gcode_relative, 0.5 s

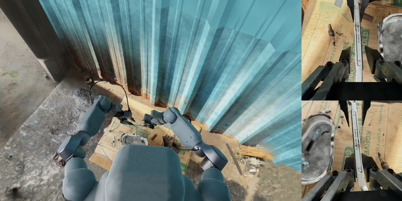R 493 59 124, 6 57 -82, 99 -11 0, 14. L 500 131 131, -6 -61 -79, -99 10 0, 26. Camera -16 -6 1479, 46 2 -89, 7 -100 1

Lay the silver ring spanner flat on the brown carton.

T1 G91 G1 X2.4 Y-2.4 Z0.2 A0.1 B-0.2 C-0.3 S0.0
T2 G91 G1 X-2.0 Y15.5 Z13.5 A3.0 B-0.4 C-8.5 S31.8
